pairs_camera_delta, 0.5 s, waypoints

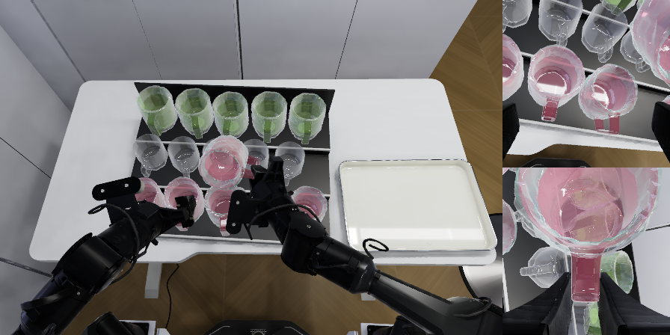R 10 15 696, -32 -47 82, 17 -88 -44, 18. L -164 76 663, 19 -22 95, 95 -21 -24, 99. Camera 881, -2 -46 -89

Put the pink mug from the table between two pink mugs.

R: position x=+10 y=+22 z=-1 rotation rx=-14.2 ry=-4.2 rz=+21.4 grip=-18 | L: position x=-14 y=+7 z=+10 rotation rx=+9.7 ry=-4.0 rz=+3.0 grip=+1
